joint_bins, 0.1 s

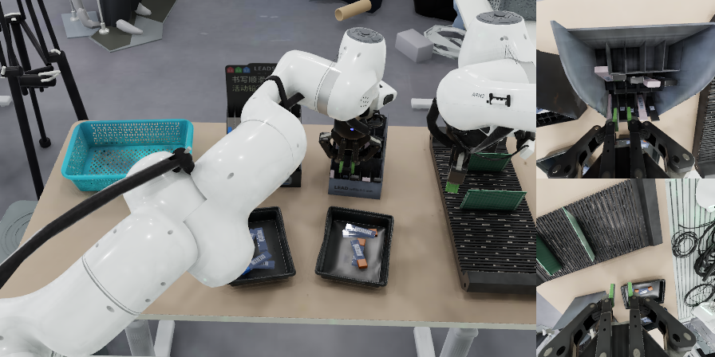R joints 31 -13 -14 -129 -3 117 127, 466 -279 171, 0 0 -100, -95 30 0, 23. L joints -55 61 37 -44 -30 101 -24, 624 -95 65, 7 -1 -100, -12 -99 0, 15. Camera -405 53 968, 74 2 -68, 3 -100 0

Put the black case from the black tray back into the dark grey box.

128 128 128 128 128 128 128 72 128 128 128 128 128 128 128 10
